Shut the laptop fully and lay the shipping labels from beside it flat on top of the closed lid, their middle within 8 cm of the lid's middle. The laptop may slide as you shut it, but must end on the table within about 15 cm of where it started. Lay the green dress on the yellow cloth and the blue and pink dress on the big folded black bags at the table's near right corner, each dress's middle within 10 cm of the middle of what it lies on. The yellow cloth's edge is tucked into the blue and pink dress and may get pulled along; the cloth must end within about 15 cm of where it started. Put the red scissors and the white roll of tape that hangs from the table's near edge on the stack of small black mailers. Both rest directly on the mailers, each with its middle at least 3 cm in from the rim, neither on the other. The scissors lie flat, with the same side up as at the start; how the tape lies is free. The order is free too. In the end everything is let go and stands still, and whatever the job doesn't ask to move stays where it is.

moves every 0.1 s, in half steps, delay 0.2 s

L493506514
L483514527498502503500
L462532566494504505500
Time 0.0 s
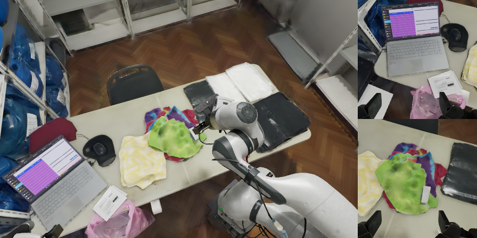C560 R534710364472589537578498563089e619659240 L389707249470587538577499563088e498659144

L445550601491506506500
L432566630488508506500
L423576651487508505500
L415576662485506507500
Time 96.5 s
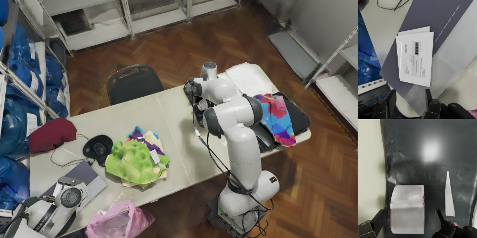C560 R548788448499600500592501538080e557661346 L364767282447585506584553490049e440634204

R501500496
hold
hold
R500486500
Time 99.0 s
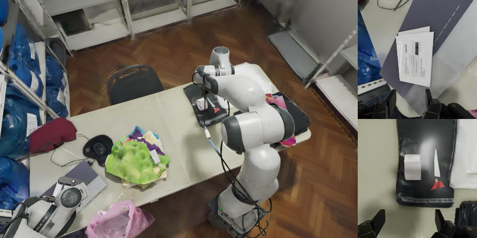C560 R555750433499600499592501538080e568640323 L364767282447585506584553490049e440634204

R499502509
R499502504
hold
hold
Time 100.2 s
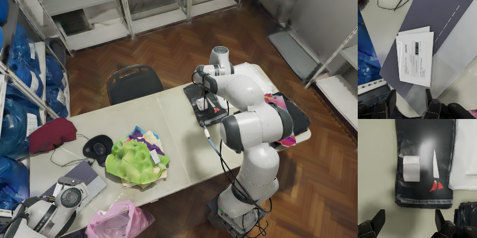C560 R555750435500600499592500538080e567640324 L364767282447585506584553490049e440634204

hold
hold
hold
hold
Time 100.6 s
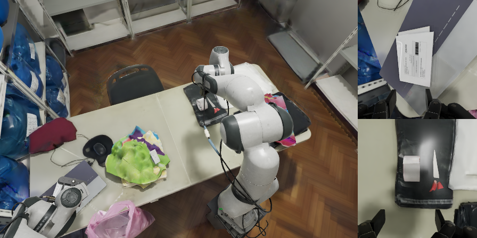C560 R555750435500600499592500538080e567640324 L364767282447585506584553490049e440634204

done
